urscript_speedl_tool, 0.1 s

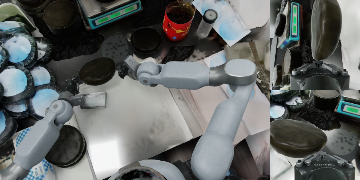R -95 1121 506, -51 75 43, 64 -1 77, 0. L -296 1119 463, 5 59 81, 21 79 -58, 0. Camera 1277, 0 95 32, 100 0 0

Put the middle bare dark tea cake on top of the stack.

speedl(in_tool([0.013, -0.118, -0.045, 0.15, -0.03, -0.05]), a=5) # right
rq_move(255) # right
speedl(in_tool([-0.058, 0.009, -0.127, 0.04, -0.11, -0.06]), a=5) # left
rq_move(255) # left
